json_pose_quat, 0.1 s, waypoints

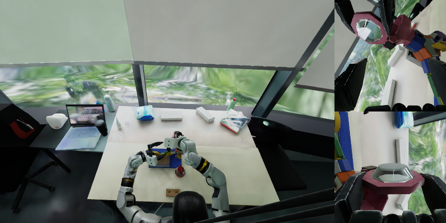R 413 46 304, 69 36 -63, 67 -1 74, 60. L 366 112 261, 53 -85 -6, -48 -24 -84, 69. Camera -73 66 1016, 70 4 -71, 6 -100 0
{"right": {"position": [0.413, 0.046, 0.304], "rotation": [0.163, 0.588, 0.683, 0.401], "gripper": 0.060}, "left": {"position": [0.366, 0.112, 0.261], "rotation": [0.002, 0.386, -0.618, 0.685], "gripper": 0.069}}

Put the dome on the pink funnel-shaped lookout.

{"right": {"position": [0.411, 0.033, 0.300], "rotation": [0.059, 0.607, 0.618, 0.496], "gripper": 0.019}, "left": {"position": [0.365, 0.111, 0.260], "rotation": [0.001, 0.386, -0.619, 0.684], "gripper": 0.070}}
